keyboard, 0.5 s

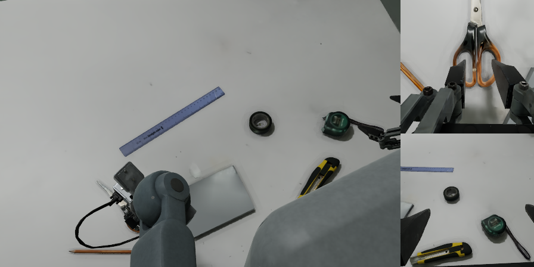R 353 869 517, -55 56 63, 75 -2 67, 101. L -141 1080 374, -26 94 24, 67 0 74, 28. Camera 1124, 0 88 47, 100 0 0

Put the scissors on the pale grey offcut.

L> d1 f2 w1 x1
